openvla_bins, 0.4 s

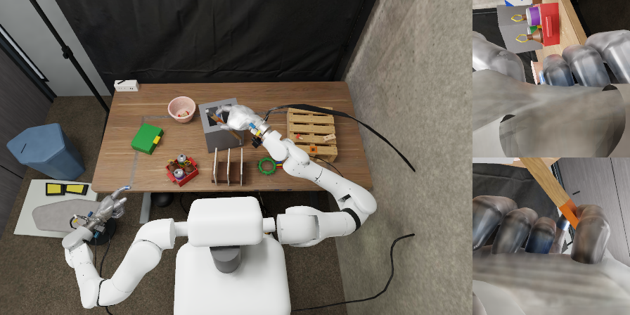R -73 -145 1115, -85 23 47, 6 93 -35, 11, tips -44 -159 215, -46 -192 218, -19 -163 137, 2 -167 131, 22 -172 125. L -498 180 1289, 96 -28 6, -16 -35 92, 91, tips -53 115 214, -58 226 214, -11 152 136, 10 155 132, 31 158 127. Camera 1350, -1 -46 -89

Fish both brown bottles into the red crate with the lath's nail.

165 130 135 154 157 117 0 128 128 128 128 128 128 128 128 128 128 128 128 128 128 128 128 128 128 128 128 128 241 128 128 128 128 128 128 128 128 128 128 128 128 128 128 128
